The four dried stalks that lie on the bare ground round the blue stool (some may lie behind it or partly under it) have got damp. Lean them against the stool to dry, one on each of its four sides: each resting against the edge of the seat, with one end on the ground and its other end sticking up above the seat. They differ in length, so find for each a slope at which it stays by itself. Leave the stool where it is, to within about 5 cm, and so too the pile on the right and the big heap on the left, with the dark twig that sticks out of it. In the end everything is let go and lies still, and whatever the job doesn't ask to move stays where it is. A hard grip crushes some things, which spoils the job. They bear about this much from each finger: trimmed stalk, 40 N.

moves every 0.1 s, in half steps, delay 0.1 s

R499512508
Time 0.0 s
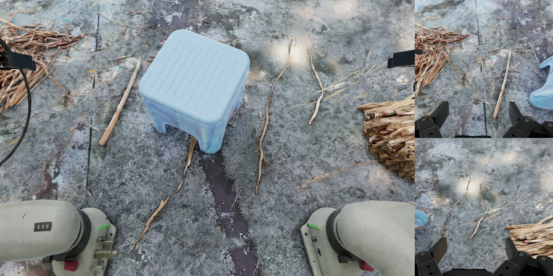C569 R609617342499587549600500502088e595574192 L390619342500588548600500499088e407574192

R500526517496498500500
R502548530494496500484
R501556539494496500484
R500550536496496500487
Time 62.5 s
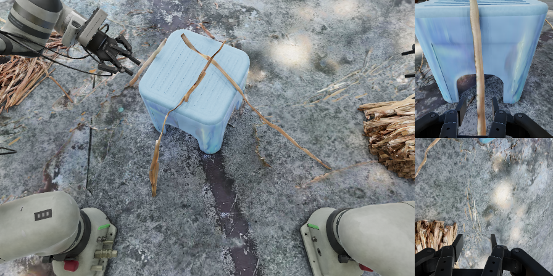C569 R609617341497587549473452584046e606578190 L435676383578552464458501409044e388570309

L434444529
L440438529498502499511
L446430525500500500507
L462444516499500502509
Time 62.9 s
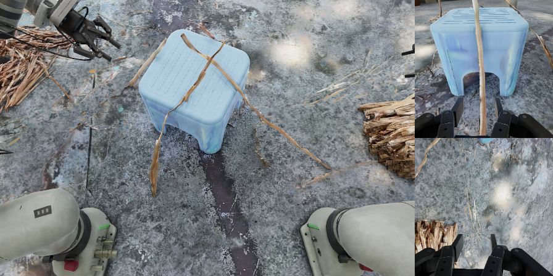C569 R609617341497587549473452584046e606578190 L422663389578551464457501410057e385571309

L473460509
L490486505
L495498502
L498504499
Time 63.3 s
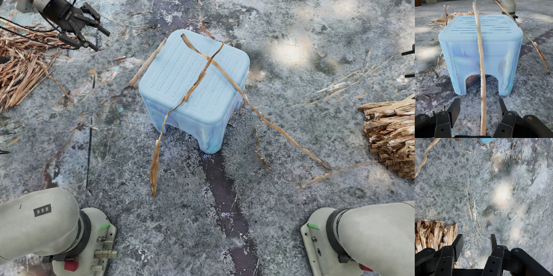C569 R609617341497587549473452584046e606578190 L419658390578552464457501410060e384571308

hold
hold
hold
hold
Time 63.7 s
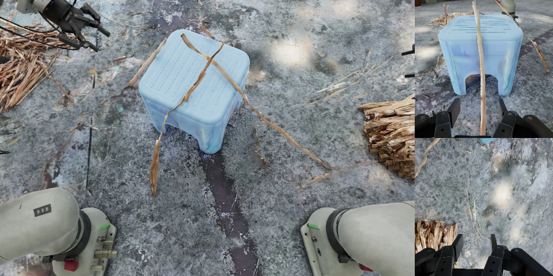C569 R609617341497587549473452584046e606578190 L418658390577552464457501410060e383571308

hold
hold
hold
hold
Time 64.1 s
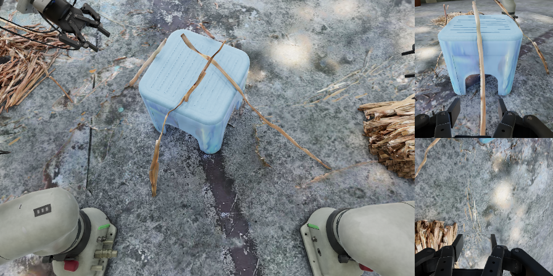C569 R609617341497587549473452584046e606578190 L418658390577552463457501410060e383571308

hold
hold
hold
hold
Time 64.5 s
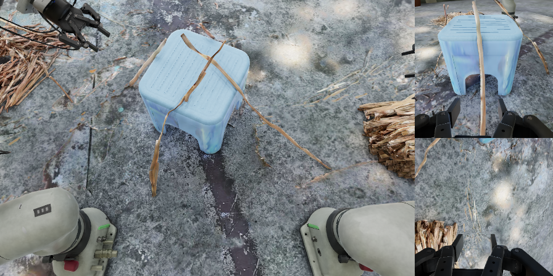C569 R609617341497587549473452584046e606578190 L418658390577552463457501410060e383571308

done
